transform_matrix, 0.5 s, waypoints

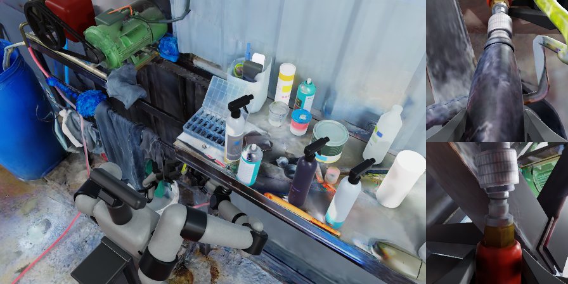R 461 78 -122, 58 81 7, -72 47 52, 27. L 434 163 -243, 50 -71 50, -67 -68 -29, 36. Camera -299 -523 1053, 54 38 -75, 58 -81 0
right matrix: -0.387 -0.716 0.581 0.461 0.347 0.471 0.811 0.078 -0.854 0.516 0.066 -0.122; gripper: 0.027
left matrix: -0.547 -0.670 0.503 0.434 0.189 -0.683 -0.705 0.163 0.816 -0.291 0.500 -0.243; gripper: 0.036

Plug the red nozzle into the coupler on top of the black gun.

right matrix: -0.305 -0.731 0.610 0.456 0.297 0.536 0.790 0.085 -0.905 0.423 0.053 -0.123; gripper: 0.000
left matrix: -0.547 -0.670 0.503 0.434 0.189 -0.683 -0.705 0.163 0.816 -0.290 0.500 -0.244; gripper: 0.000
